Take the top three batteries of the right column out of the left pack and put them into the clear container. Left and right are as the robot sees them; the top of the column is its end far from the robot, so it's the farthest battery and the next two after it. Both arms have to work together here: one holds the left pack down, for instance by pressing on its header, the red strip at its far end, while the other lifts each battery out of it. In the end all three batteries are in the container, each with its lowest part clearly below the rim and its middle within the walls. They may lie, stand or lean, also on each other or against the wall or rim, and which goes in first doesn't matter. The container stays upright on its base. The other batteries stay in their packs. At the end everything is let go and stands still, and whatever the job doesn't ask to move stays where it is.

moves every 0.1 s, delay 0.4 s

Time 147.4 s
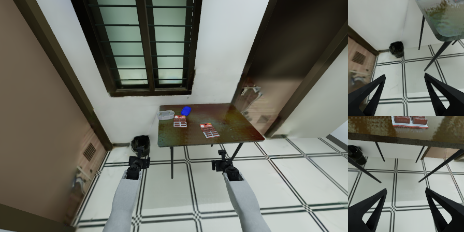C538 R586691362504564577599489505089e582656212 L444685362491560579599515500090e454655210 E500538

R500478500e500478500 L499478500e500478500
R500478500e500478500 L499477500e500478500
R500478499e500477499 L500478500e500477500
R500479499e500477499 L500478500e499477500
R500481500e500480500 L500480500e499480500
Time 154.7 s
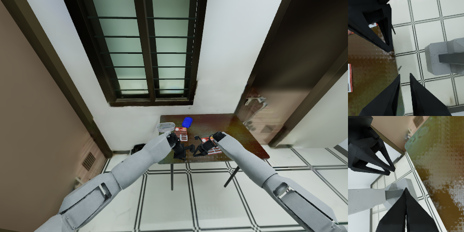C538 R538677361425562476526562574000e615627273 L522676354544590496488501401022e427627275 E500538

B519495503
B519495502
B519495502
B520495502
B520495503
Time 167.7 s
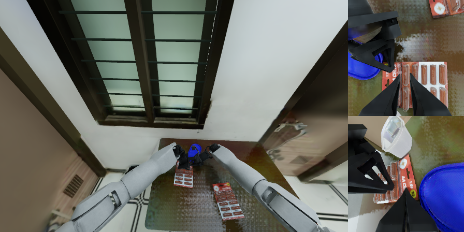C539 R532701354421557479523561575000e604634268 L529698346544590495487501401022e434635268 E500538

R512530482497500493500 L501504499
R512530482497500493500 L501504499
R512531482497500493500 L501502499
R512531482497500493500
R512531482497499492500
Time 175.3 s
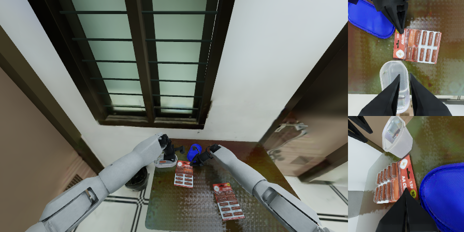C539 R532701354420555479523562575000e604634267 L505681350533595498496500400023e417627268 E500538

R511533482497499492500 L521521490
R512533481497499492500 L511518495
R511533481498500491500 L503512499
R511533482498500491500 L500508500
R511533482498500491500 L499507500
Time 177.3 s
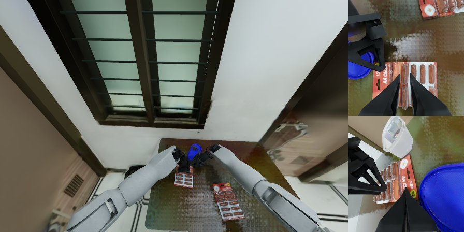C539 R532701354420555479522562575000e604634267 L528696339544590494487500401023e432638263 E500538

R511532482498499492500 L503505499
R511532482497500491500 L502505499
R511532482497500491500 L500507499
R511532482497500491500 L500507499500500500493
R511532482498499492500 L500506498500500500493
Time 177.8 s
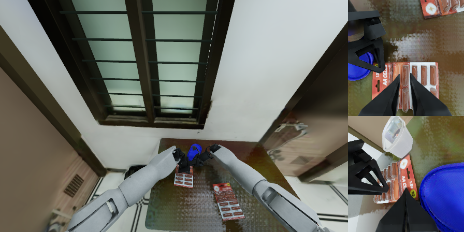C539 R532701354419555479522562575000e604634267 L529698340544590494487500401023e433639263 E500538

R511532482498499492500 L500505499
R511532482498500491500 L500505499
R511532482497500491500 L500504499
R511532482497500492500 L500502499
R511532482498499492500
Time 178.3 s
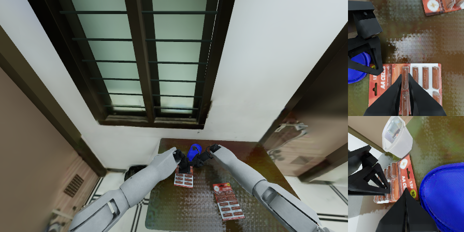C539 R532701354420555479523562575000e604634267 L529700339544590494487500401015e434639262 E500538

R511532482498499492500
R511532482497500492500
R511532482497500491500
R511532482497500491500
R511532482497500492500
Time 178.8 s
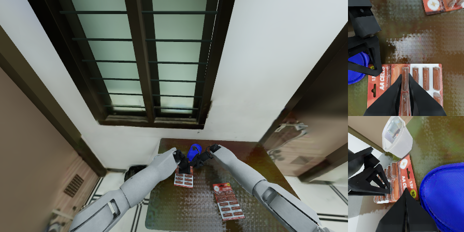C539 R532701354420555479523562575000e604634267 L530701339544590494487500401015e434639262 E500538

R511532482498499492500 L500501500500500500486
R511532482498499492500 L500501500500500500486
R511532482497500491500 L500501500500500500488
R511532482497500491500 L500501500500500500488
R511532482498500492500 L499501500500500500488
R511532482498499492500 L500495501
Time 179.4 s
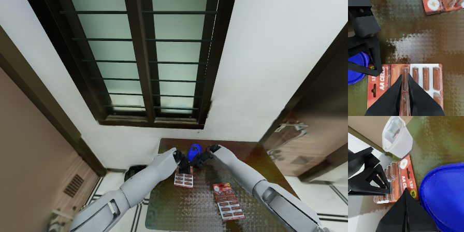C539 R532701354420555479523562575000e604634267 L530701339544590494487500401013e434639262 E500538

R511532482498499492500 L500490503
R511532482498500492500 L497476505
R511532482497500491500 L492464506
R511532482498500491500 L484454510499498503490
R511532483498500491500 L471453520501494507490
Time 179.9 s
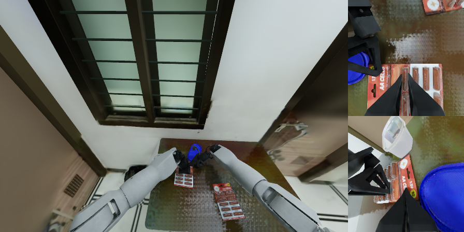C539 R533701354420555479523562575000e604634267 L530701339544590494486500401013e433639262 E500538

R511532483498500492500 L461463527502492510490
R511532483498500492500 L456473528502492511490
R511533482498500492500 L454486529501492511490
R511533482498500492500 L454494528501492511490
R511533482498500492500 L460498525500493508490
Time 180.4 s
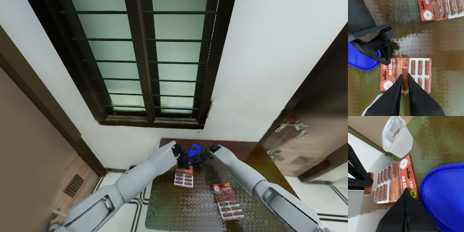C539 R532701353420556479523562575000e604634267 L524686342539592495491498400013e429635266 E500538

R511533482498500492500 L465498521500495506490e495494503
R511533482498500492500 L474497516500497503490e497498500
R511533482497500492500 L483497512
R511533482497500492500 L492500502
R511533482498500491500 L496499500
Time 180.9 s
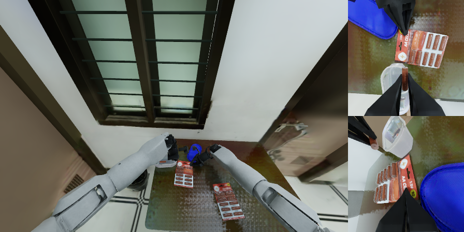C539 R532701353420556479523562575000e604634267 L504683354522597501504500400013e422628272 E500538

R511533482498499491500 L497498500
R511533482498499491500 L497498500
R511533482498500491500 L497497500
R511533482498500492500 L498497500
R511533482498499492500 L498497500
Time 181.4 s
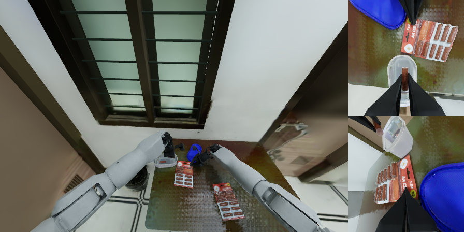C539 R532701353420555479523562575000e604634267 L499683359521598502506501400013e421627272 E500538

R512533482498499491500 L499497500
R511533482497500491500 L499498500
R511533482497500491500
R511533482498500491500
R511533482498500491500
R512533482498500491500 L500505500
R512533482498500491500 L500512500
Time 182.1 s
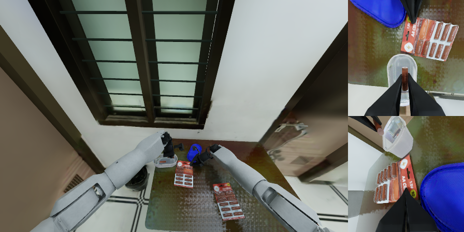C539 R532701353419555479522562575000e604634267 L498683358520598501506500400013e421627272 E500538

R511533482498500491500 L500521500
R511533482497500491500 L500530497
R512533482497500491500 L503530496
R512533482498500492500 L505527496
R511533482498500492500 L505519498
R511533482497499491500 L504514498e511508495
R511533482497499491500 L504507499500500500514e509506496
R512533482498500491500 L505504499500500500510
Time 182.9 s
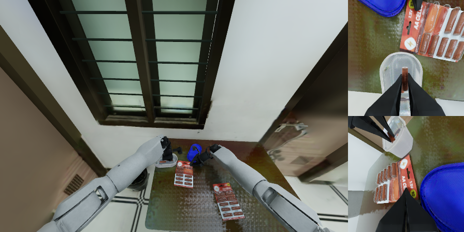C539 R532701353420555479523562575000e604634267 L496694359520598502506500400013e423630269 E500538

R511533482498500491500 L504501498500501500508
R512533482498500492500 L503500499
R512533482498500492500 L503500500
R511534482498500492500 L502500500
R511534482497500491500 L503499499
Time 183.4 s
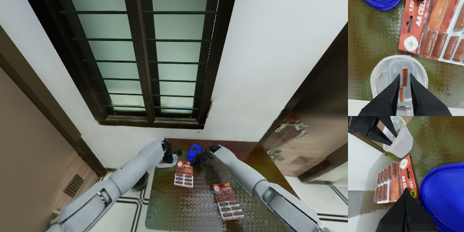C539 R532701353420555478522562575000e604634267 L496699359520598502506500400023e426633268 E500538

R512533482497500491500 L502499500
R512533482498500491500
R511533482498500491500
R512533482498500491500
R512533482497500491500
R511534482497500492500 L500491500
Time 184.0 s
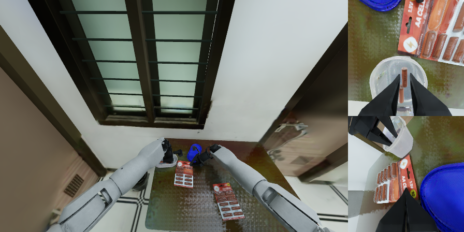C539 R532701353420555478522562575000e604634267 L497699358520598502506500400023e426633268 E500538

R512534482498500492500 L500484500
R511533482498500491500 L499471500
R511533482498500491500 L497460502
R512534482498500491500 L501459500501501498500
R512534482498500491500 L508464496501502496500
R512534482498500491500 L521479483500504494500
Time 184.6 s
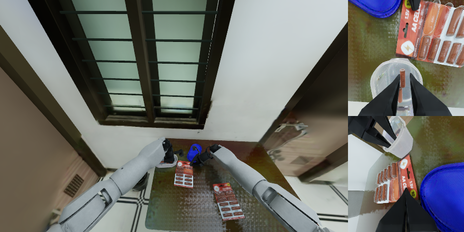C539 R532701353419555478522562575000e604634267 L499697357521598500505499400023e426632268 E500538

R512534482498500491500 L531490473500506492500
R512534482498500491500 L538499466499507490500e511519480
R512534482498500491500 L540504463498508490500e514521478
R512534482498500491500 L543511463498508490500
R512534481498500491500 L540516466499507491500
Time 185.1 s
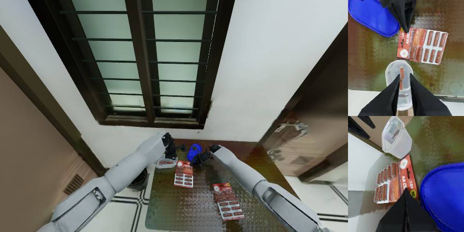C539 R532701353419555479522562575000e604634267 L504680354527596501501501400023e423630269 E500538

R512534482498500491500 L530520474499504494500
R512534482498500491500 L522523479499502497500
R512534481497500491500 L513520489
R512534481497499491500 L506516495
R512534482498500491500 L501512499
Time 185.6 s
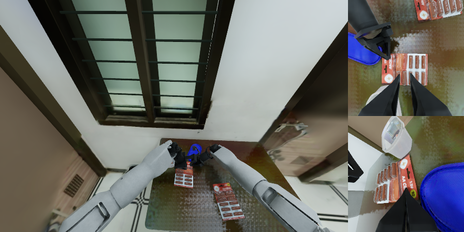C539 R532701353419555479522562575000e604634267 L523684338542591495488501401023e428639260 E500538

R512534482498500491500 L499509500
R512534482498500491500 L499507500
R512534482498500491500 L500507500
R512534482498500491500 L500507500
R512534482498500491500 L500507500
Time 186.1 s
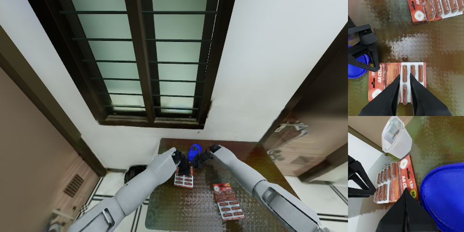C539 R532701353419555478522562575000e604634267 L528693333544590494486500401023e432642256 E500538

R512534481498500491500 L500504500
R512534481498500491500
R512534482498500491500
R512534482497500492500
R512534481497500491500
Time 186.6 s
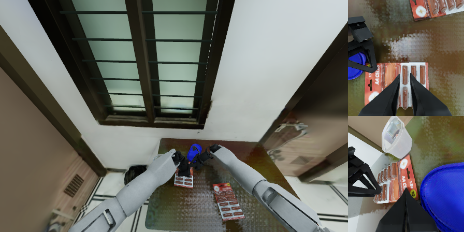C539 R532701353420555479522562575000e604634267 L528696333544590494487500401023e433643255 E500538

R512534482498500491500
R512534482498500491500
R512534482498499491500
R512534482498499491500 L500503500
R512534482498500491500 L501507500
R512534482498500491500 L500506499
R512534482498500491500 L500505499
R512534482498500491500 L500505500
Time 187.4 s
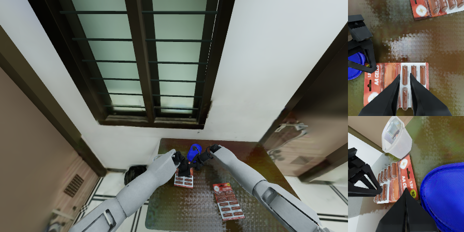C539 R532701353419555479522562575000e604634267 L528697333544590494487500401023e433643255 E500538

R512534482498500491500 L500505500500501500493
R512534482498500491500 L501505499500501500493
R512534482497500491500 L501505499
R512534482498500491500 L500505500
R512534482498500491500 L500503500
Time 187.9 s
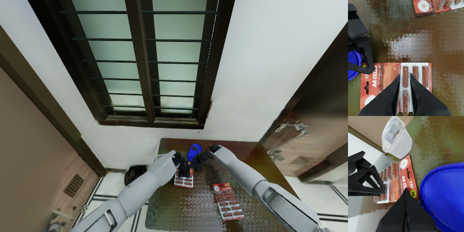C539 R532701353419555478522562575000e604634267 L528700334544590494487500401021e434643255 E500538

R512534482498500491500 L500502500
R512534482498500491500 L500502500
R512534482498500491500
R512534482498500491500
R512534482498500491500
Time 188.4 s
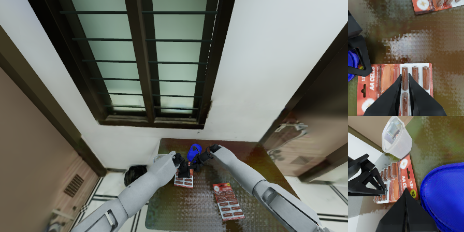C539 R532701353419555478522562575000e604634267 L529701333544590493486500401015e434644255 E500538

R512534482498500491500
R512534482498500491500
R512534482498500491500 L500501500500500500485
R512534482498500491500 L500501501500500500485
R512534482498500491500 L500502500500500500488
R512534482498500491500 L500501500500500501488
R512534482498500491500 L500501500500499501488
R512534482498500491500 L500495502
R512534482498500491500 L500489504
R512534482498500491500 L496475507
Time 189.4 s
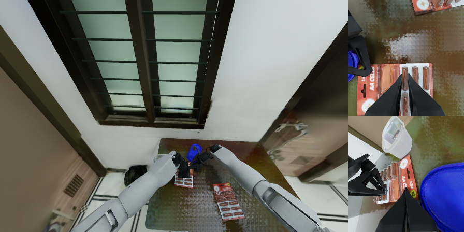C539 R532701353419555478522562575000e604634267 L529701333544589493486500401013e434644255 E500538

R512534482498500491500 L491463510
R512534482498500491500 L482453518500498502490
R512534482498500491500 L470452527501495506490
R512534482498500491500 L459465538503492510490
R512534482498500491500 L456475540502491511490
R512534482498500491500 L456488541501491511490
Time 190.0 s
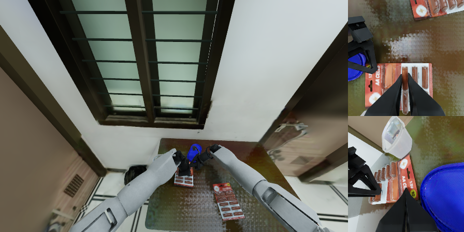C539 R532701353419555478522562575000e604634267 L529696334543590493486499401013e434643256 E500538

R512534482498500491500 L456496540500492511490
R512534482498500491500 L462499534500494509490
R512535482498500491500 L468498529500495506490
R512535482498500491500 L476498521500497503490
R512534482498500491500 L482497515
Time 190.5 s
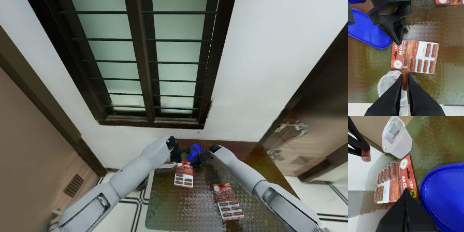C539 R532701353419555478522562575000e604634267 L510682351528596499499500400013e427634267 E500538

R512535482498500491500 L490497508
R512535482498500491500 L495495505e501500500
R512535482498500491500 L497495503
R512535482498500491500 L499496501
R512535482498500491500 L501498498
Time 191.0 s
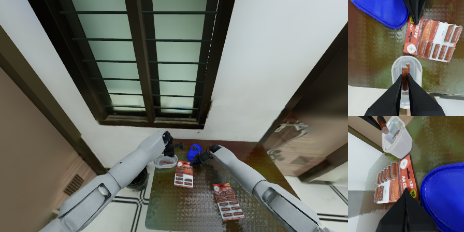C539 R532701353419555478522562575000e604634267 L499684361521598501505500400013e426629272 E500538

R512535481498500491500 L501499498
R512535481498500491500 L500498500
R512535482498500491500 L500498500
R512535482498500491500 L500498500
R512535482498500491500
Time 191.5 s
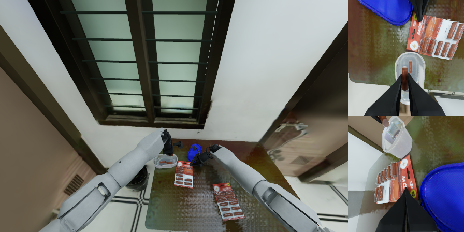C539 R532701353419555478522562575000e604634267 L496683363520598502506500400013e426629272 E500538

R512535482498500491500
R512535482498500491500
R513535482498500491500
R512535481498500491500 L500505500
R512535482498500491500 L501511499
R512535482498500491500 L502522498
R512535481498500491500 L503529497
R512535482498500491500 L503530497
R513535482498500491500 L503527497
R512535482498500491500 L502519499
R512535482498500491500 L502513499
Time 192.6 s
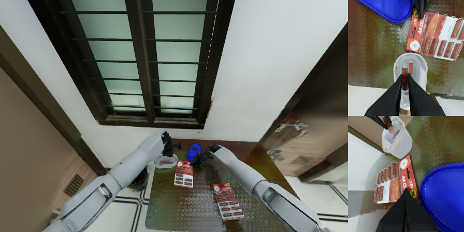C539 R532701353419555478522562575000e604634267 L496688363520598502506501400013e427631271 E500538

R513535482498500491500 L501507500500500500514
R512535482498500491500 L502503500501500500510
R512535481498500491500 L502500500501500500508
R512535482498500491500
R512535482498500491500
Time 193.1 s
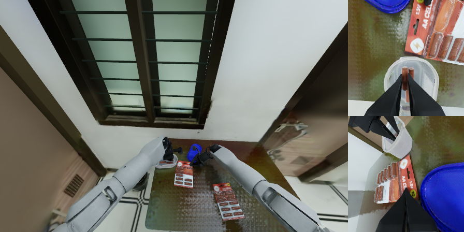C539 R532701353419555478522562575000e604634267 L497699362520598501506500400014e431633269 E500538

R513535482498500491500
R512535482498500491500
R512535482498500491500
R512535481498500491500
R513535482498500491500
R509529485498500491500 L500495500
R506523489498500491500 L500489500
R501514494498500491500 L499478501
R496504499498499492500 L498470502
R502496498499499494500 L493462504
R509487496500500496500 L490455506
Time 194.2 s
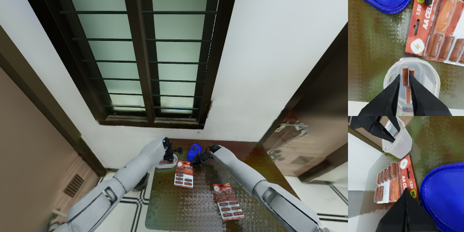C539 R532701353420555478523562575000e604634267 L498699362520598501506500400023e431633269 E500538

R518476489500500499540 L484457506501499501540
R530471486500500499540 L480461507501499500540
R531474486499501499540 L478470505501499500540
R527477486499500499540 L478477503501499501534
R518484488499500499540 L483483502501500501522
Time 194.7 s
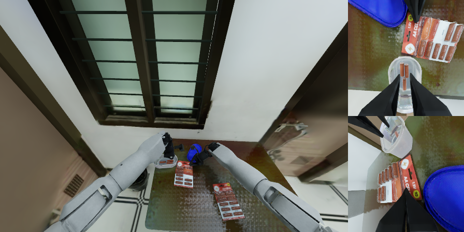C539 R532698352425561477527561574005e607633267 L498685360521598500505499400030e426631270 E500538

R511488490499500500532 L487485502500500500508
R504495493499500500516 L493490503
R501500495499499500505 L496493504
R500501496 L497495503
R499501497 L497495503
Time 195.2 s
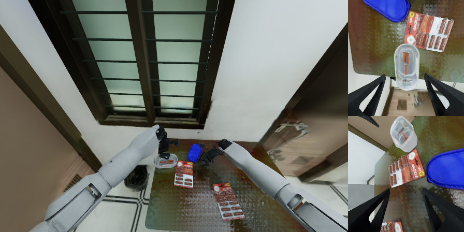C539 R545686348425563478529560574080e621630260 L490674361520598501505499400090e419626271 E500538

R500501498 L497495503
R500501498 L497496502
L498497501
hold
hold
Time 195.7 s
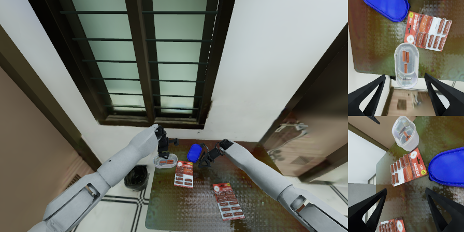C539 R546685347425562477528561574089e622629260 L489673361521598500506499400090e418626271 E500538

hold
hold
hold
hold
hold
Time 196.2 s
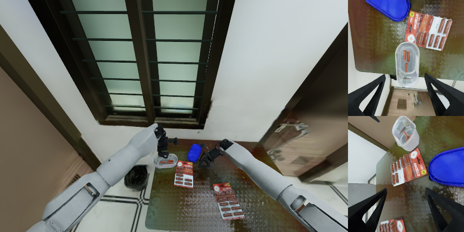C539 R546685347425562477528561574089e622629260 L489672361520598501506499400090e417625271 E500538

hold
hold
hold
hold
hold
